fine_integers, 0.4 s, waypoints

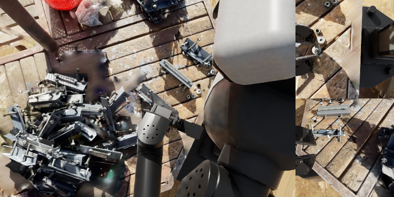R 157 -361 118, 4 50 -87, -18 -85 -50, 18. L 130 81 21, -16 -9 -98, -5 99 -9, 20. Camera 171 210 1165, 7 -15 -99, -90 -45 0
15701,-36095,11809,-26040,2508,137,1787,13030,8087,2111,611,-29709,1369,2039

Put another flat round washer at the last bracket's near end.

15597,-36082,11805,-26120,2478,120,1792,12940,7819,1711,558,-29713,1401,3539
